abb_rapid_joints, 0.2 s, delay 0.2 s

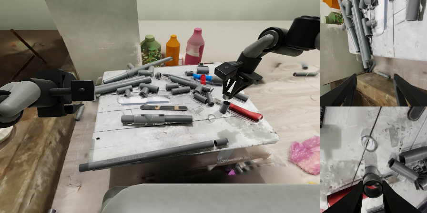R joints -63 64 -58 -109 4 1 -81, 462 -172 90, -12 22 -97, 86 51 1, 25. L joints -100 106 -107 -130 3 4 -20, 382 277 153, 70 -22 -67, -70 -5 -71, 48. Torso joints 0. Base. Camera 64 58 440, 69 0 -72, 0 -100 0
T_ROB_R: MoveAbsJ [-63.4,64.5,-57.5,-109.0,3.8,0.6,-80.8], vmax, fine, tool0;
T_ROB_R: g_MoveTo 25.3;
T_ROB_L: MoveAbsJ [-99.6,106.3,-106.9,-130.3,3.2,3.8,-20.3], vmax, fine, tool0;
T_ROB_L: g_MoveTo 48.0;
Set_torso [0.0];
Set_base [0.0,0.0,0.0];

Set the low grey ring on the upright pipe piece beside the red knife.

T_ROB_R: MoveAbsJ [-62.2,64.5,-57.4,-108.2,3.1,-0.1,-80.8], vmax, fine, tool0;
T_ROB_R: g_MoveTo 0.0;
T_ROB_L: g_MoveTo 48.3;
